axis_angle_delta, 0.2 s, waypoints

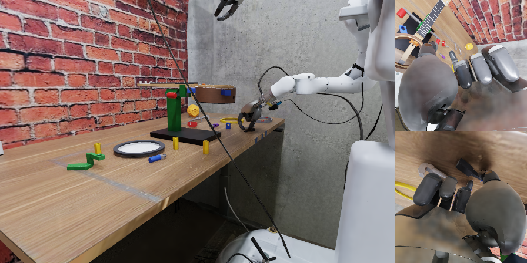R 398 -212 14, 1 -1 -100, -89 46 -1, 21, tips -62 -147 227, -60 -176 226, -30 -140 134, -6 -137 139, 10 -146 127. L 454 2 488, 73 23 -65, 24 -97 -7, 32, tips -60 150 218, -59 193 219, -28 153 120, -7 157 116, 12 161 110. Camera 28 820 242, 52 -83 -22, -85 -53 0

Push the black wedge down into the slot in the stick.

right position: -0.1 0.0 -0.4; rotation: 0.13 0.99 0.07 0.3; gripper: 2.3; thumb: 0.0 -0.1 0.0; index: 0.0 0.1 0.0; middle: 0.0 0.0 0.0
left position: 0.0 0.0 0.0; rotation: -0.24 0.68 0.69 0.6; gripper: 3.3; thumb: 0.0 0.0 0.0
